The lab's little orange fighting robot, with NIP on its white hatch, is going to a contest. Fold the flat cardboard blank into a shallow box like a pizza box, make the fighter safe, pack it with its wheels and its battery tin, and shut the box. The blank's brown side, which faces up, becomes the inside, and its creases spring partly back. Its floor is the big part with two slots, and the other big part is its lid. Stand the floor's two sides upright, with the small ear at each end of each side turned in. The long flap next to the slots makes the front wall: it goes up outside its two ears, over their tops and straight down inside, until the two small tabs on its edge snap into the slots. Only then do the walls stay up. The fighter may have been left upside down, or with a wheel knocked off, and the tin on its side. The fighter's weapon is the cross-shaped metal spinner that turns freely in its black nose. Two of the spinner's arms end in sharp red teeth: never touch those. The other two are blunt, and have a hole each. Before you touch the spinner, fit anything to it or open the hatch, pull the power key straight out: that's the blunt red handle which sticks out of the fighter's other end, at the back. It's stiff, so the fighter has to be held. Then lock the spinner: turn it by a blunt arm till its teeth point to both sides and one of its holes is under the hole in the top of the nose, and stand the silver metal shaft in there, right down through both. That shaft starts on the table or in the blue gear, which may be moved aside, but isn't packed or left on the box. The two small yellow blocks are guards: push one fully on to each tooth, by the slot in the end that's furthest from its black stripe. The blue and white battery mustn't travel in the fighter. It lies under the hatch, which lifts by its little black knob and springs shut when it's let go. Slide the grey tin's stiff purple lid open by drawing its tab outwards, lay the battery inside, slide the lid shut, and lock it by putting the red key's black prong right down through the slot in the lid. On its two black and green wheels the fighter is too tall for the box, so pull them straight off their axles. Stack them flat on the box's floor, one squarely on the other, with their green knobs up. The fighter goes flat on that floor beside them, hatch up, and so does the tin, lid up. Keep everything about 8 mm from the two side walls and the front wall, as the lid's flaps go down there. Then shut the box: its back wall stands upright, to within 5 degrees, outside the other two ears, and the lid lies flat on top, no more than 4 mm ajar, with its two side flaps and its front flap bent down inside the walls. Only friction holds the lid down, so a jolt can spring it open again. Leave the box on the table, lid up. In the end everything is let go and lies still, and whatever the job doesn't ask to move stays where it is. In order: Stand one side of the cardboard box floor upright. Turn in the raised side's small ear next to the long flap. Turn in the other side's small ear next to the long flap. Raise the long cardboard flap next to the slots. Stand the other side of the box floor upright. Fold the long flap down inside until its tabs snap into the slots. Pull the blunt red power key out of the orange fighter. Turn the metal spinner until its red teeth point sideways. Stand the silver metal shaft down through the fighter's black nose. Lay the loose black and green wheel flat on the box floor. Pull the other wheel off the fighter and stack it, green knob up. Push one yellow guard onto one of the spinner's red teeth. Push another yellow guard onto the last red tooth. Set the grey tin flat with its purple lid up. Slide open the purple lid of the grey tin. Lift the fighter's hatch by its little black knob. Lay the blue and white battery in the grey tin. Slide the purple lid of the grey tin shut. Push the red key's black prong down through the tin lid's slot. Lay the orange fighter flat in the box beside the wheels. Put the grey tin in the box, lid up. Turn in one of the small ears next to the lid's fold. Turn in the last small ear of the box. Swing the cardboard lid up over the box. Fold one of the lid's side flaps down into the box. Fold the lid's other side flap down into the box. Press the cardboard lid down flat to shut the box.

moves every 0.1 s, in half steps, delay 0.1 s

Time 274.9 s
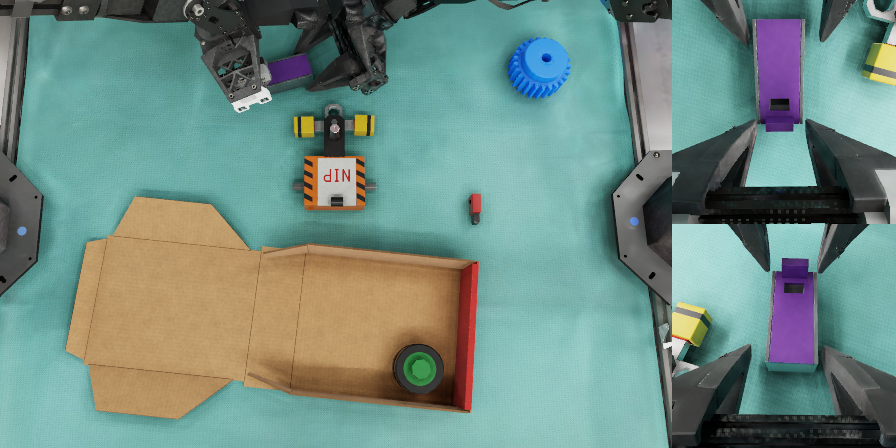C577 R491695346424558471467503594051 L477691342523597509531501405035

R554448495503480502500 L495448429502510494500
R557472487503474502500 L493470418501512496500
R543482489503480502500 L497478440501508496500
R541486485503480502500 L496480442501508496500
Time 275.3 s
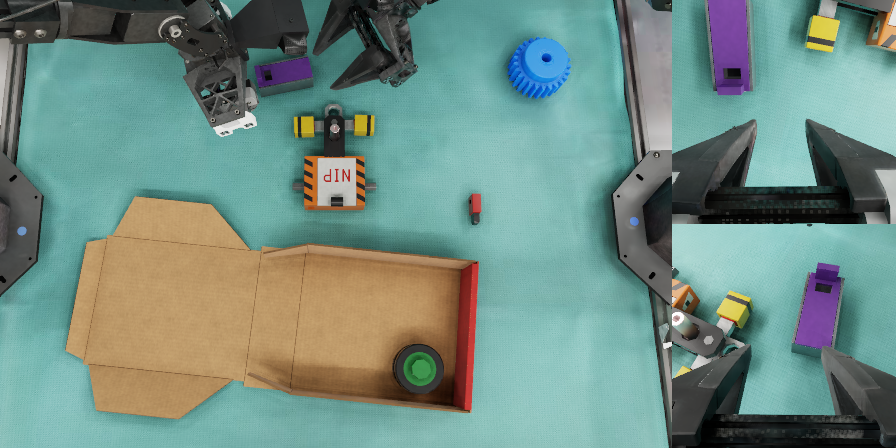C577 R499689343428558462456503590051 L475684329524597507524501403036

R544488480503476502500 L495480436502506494500
R551488475502474501500 L494480424502508494500
R541488485502480501500 L500482440502508494500
R542490486502480501500 L498484442501508496500
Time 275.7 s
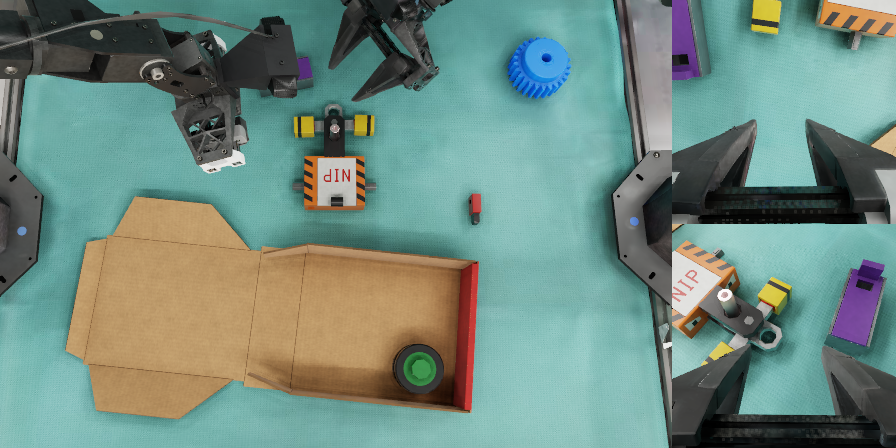C577 R505688338434558452443503582051 L473682318526596506519501402036

R546490482503476502500 L495484436501508496500
R552490476503474502500 L494482421501510496500
R541490485502482501500 L498484439501508496500
R541492485502480501500 L498484442501508496500
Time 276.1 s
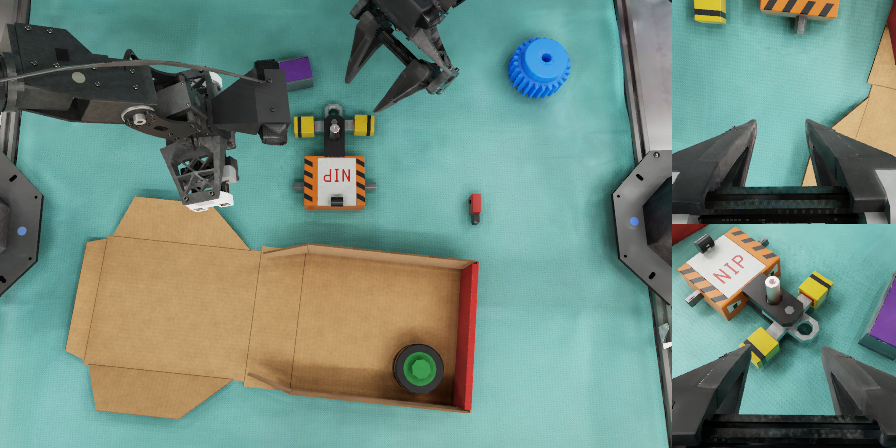C577 R512688333441557443432503573051 L472680306527596504513501401036

R546492482502476501500 L495486436501508496500
R551494475502472501500 L494484421501512496500
R541492485502482501500 L495486439501510496500
R542492484502480501500 L497488440501508496500
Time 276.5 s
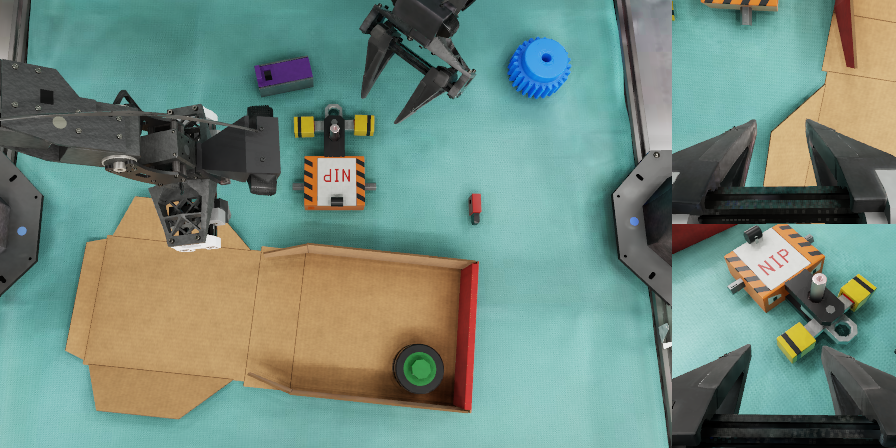C577 R518688329450557435422503563051 L470679294528596503507501400036

R548494478502476501500 L495486436501508496500
R553494472502472501500 L494486421501512496500
R540494482502480501500 L495488439500510497500
R547494477502476501500 L493488442500508497500
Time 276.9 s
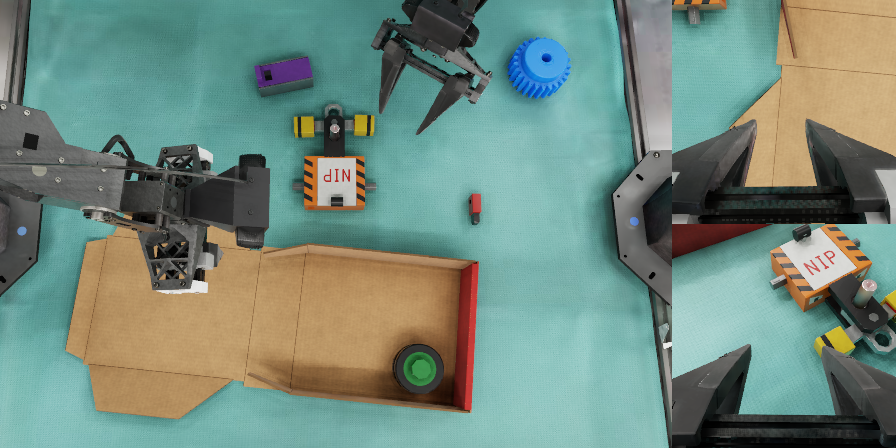C577 R525688324459557429414502551051 L469678282529596501501501400036

R557496467502470501500 L493488435500508497500
R553494469500472500500 L495488439500508497500
R558496466500468500500 L493488435500510497500
R564498457500460500500 L496484435500508497500
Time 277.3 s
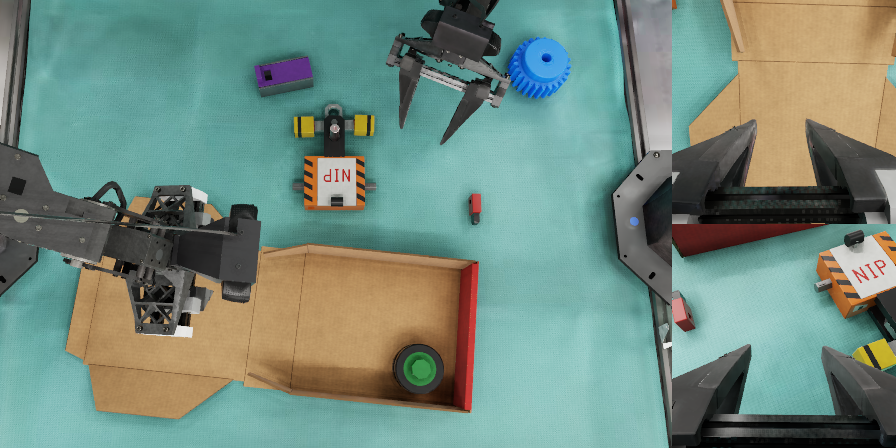C577 R532688320471557423407502537051 L467677271529596499495501400036

R549496464500470500500 L501486451499506494500
R545496466500474500500 L507486473499504494500
R545496469500476500500 L512488494
R546496472500476500500 L511486498
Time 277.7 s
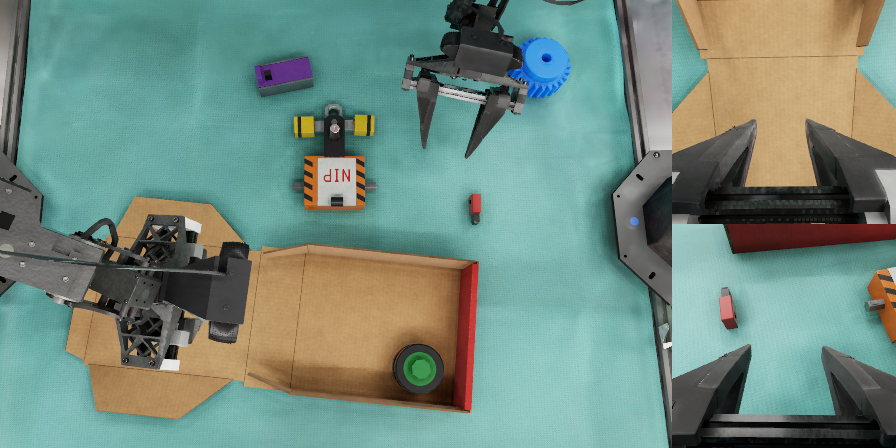C577 R539689315483557420402501522051 L465677264529596498491501400036

R535498476500482500500 L511488498
R531498481498484499500 L511488498
R529498481498484499500 L510490497
R527496483500486500500 L508492499
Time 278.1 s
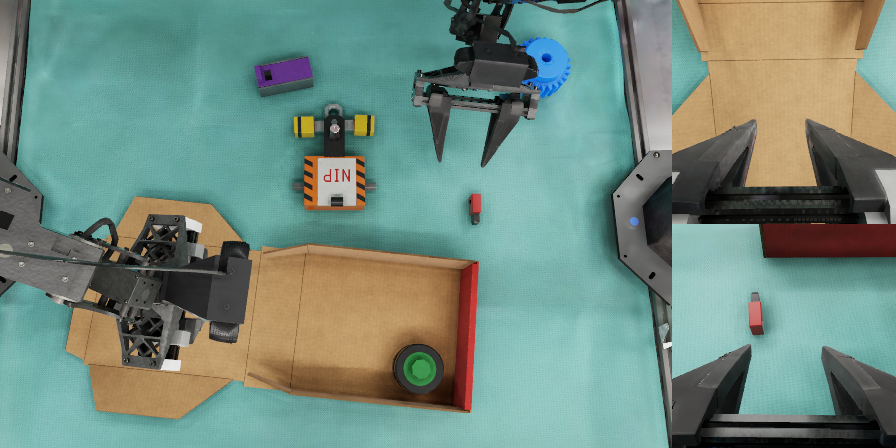C577 R544689311492557419401501511051 L466676264530595498492501400036

R523498485500488500500 L503496500
R523496485500488500500
R523496485500488500500
R525498486498488499500
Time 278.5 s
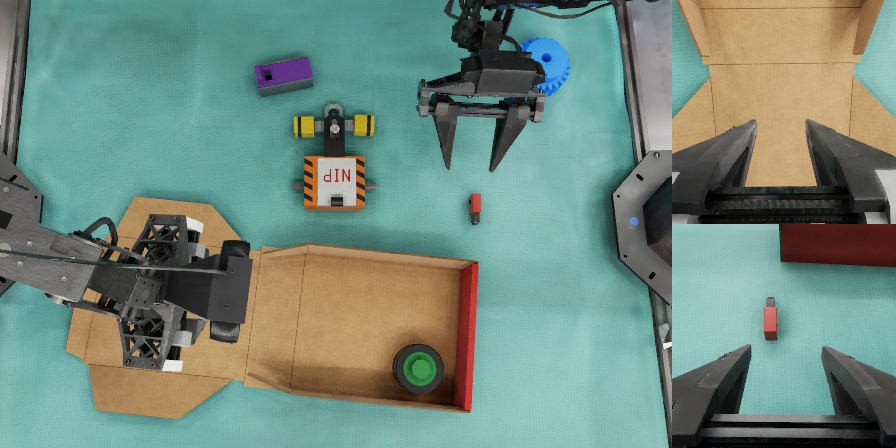C577 R547689309497557418400501504051 L467675263531595498492501400036

R520498490498492499500
R516498492
R514496495
R511496496
